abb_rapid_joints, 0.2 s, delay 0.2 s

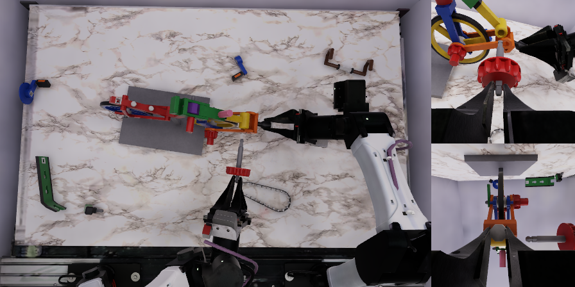R joints 1 116 89 -55 -50 99, 405 -145 136, 7 77 -64, -100 10 0, 19. L joints -73 100 50 49 -66 -19, 269 -53 181, 99 -13 -1, -12 -95 29, 8. Camera 301 0 853, 8 -1 -100, 0 -100 1
T_ROB_R: MoveAbsJ [0.8,116.1,88.8,-55.5,-49.9,98.7], vmax, fine, tool0;
T_ROB_R: g_MoveTo 18.9;
T_ROB_L: MoveAbsJ [-73.2,100.1,49.7,49.0,-65.8,-18.8], vmax, fine, tool0;
T_ROB_L: g_MoveTo 7.8;

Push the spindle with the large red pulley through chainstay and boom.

T_ROB_R: MoveAbsJ [2.2,115.3,92.6,-59.9,-45.3,100.0], vmax, fine, tool0;
T_ROB_R: g_MoveTo 0.0;
T_ROB_L: g_MoveTo 0.0;
